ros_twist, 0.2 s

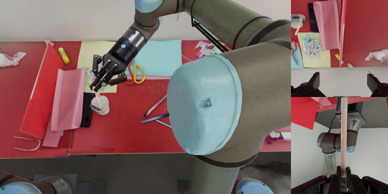R 324 125 264, -80 59 -13, -57 -81 -16, 10. L 372 380 406, 45 1 -89, 1 100 1, 87. Camera 70 -22 754, 41 -1 -91, -2 -100 1

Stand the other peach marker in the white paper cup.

right_twist: {linear: {x: 0.006, y: 0.009, z: 0.003}, angular: {x: -0.01, y: 0.03, z: -0.04}}
right_gripper: {position: 0.000}
left_twist: {linear: {x: 0.000, y: 0.000, z: 0.000}, angular: {x: 0.00, y: 0.00, z: 0.00}}
left_gripper: {position: 0.087}
